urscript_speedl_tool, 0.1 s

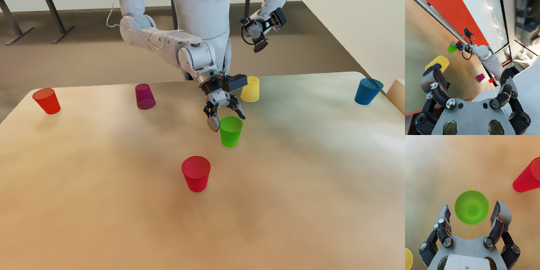R 74 475 526, 43 58 -69, -85 0 -52, 98. L 184 356 915, -31 -14 -94, -58 -76 31, 119. Camera 552, -2 70 71, 100 3 0

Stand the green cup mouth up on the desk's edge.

speedl(in_tool([0.000, 0.000, 0.000, 0.00, 0.00, 0.00]), a=5) # right
rq_move(47) # right
speedl(in_tool([0.000, 0.000, 0.000, 0.00, 0.00, 0.00]), a=5) # left
rq_move(0) # left
